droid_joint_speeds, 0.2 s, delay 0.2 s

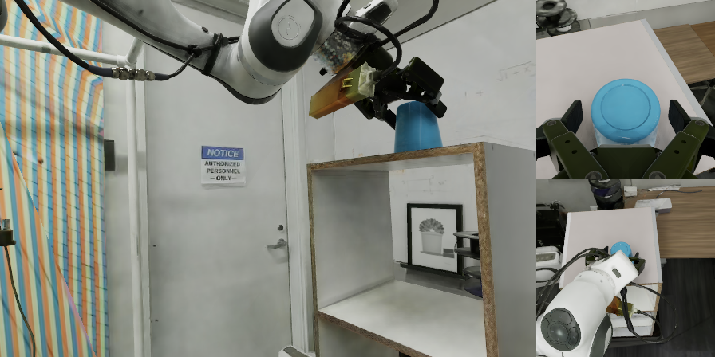R joints -4 -9 -11 -117 -3 161 0, 669 -184 355, 77 -19 -61, -24 -97 0, 88. Camera 169 -452 250, 56 83 3, 83 -56 -4

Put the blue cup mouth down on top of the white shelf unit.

[-0.06, -0.47, 0.08, -0.19, -0.12, -0.27, 0.08, 0.00]
